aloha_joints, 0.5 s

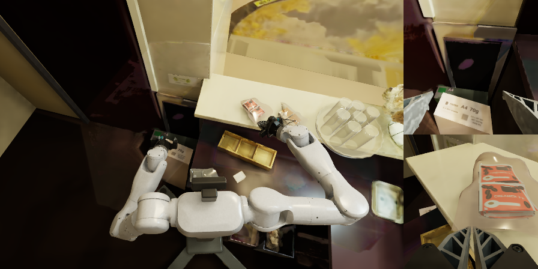R joints -35 6 25 -112 79 22 20, 455 -287 273, 67 48 -56, 58 -81 0, 1. L joints 98 -55 -81 -125 -51 52 29, 450 201 134, 78 -10 -61, -14 -99 -2, 83. Camera -126 34 1279, 46 -2 -89, -4 -100 0
[1.714, -0.961, -1.416, -2.187, -0.890, 0.899, 0.503, 1.00, -0.617, 0.110, 0.444, -1.955, 1.374, 0.378, 0.354, 0.01]

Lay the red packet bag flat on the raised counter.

[1.714, -0.961, -1.416, -2.187, -0.890, 0.899, 0.503, 1.00, -0.635, 0.102, 0.431, -1.944, 1.365, 0.352, 0.346, 0.00]
